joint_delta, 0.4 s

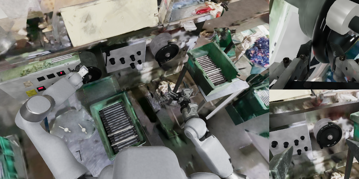R joints -63 45 22 133 57 -34 32, 540 -204 211, 96 17 -24, 17 -98 0, 88. L joints 139 52 -66 -67 -80 20 -7, 736 429 6, 66 18 -72, -48 -64 -60, 25. Camera 34 27 1129, 45 0 -89, 0 -100 0

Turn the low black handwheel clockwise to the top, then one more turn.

L461573559489615502555494
